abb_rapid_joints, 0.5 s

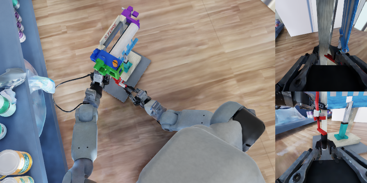R joints -74 67 -6 68 22 32 22, 439 -204 98, 97 5 -24, 5 -100 -1, 19. L joints 27 -85 37 -41 -34 -17 18, 577 -209 189, 48 -84 -25, -87 -50 0, 32. Camera 116 44 1433, 19 -20 -96, -72 -69 0
T_ROB_R: MoveAbsJ [-73.6,66.7,-6.2,68.2,22.4,32.3,22.0], vmax, fine, tool0;
T_ROB_R: g_MoveTo 18.5;
T_ROB_L: MoveAbsJ [27.3,-85.0,37.5,-41.1,-34.2,-17.2,18.3], vmax, fine, tool0;
T_ROB_L: g_MoveTo 32.4;

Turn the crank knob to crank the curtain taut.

T_ROB_R: MoveAbsJ [-70.8,67.3,-4.2,66.2,23.4,30.5,19.9], vmax, fine, tool0;
T_ROB_R: g_MoveTo 0.0;
T_ROB_L: g_MoveTo 0.0;
